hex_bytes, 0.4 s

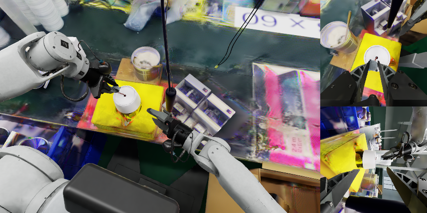R -31 633 222, -78 19 60, -15 -98 12, 81. L -169 605 324, 46 89 6, 13 0 -99, 25. Camera 818, 0 93 38, 100 0 0

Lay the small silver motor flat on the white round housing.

80080080080080080000080E87A80C8018017FFFFF
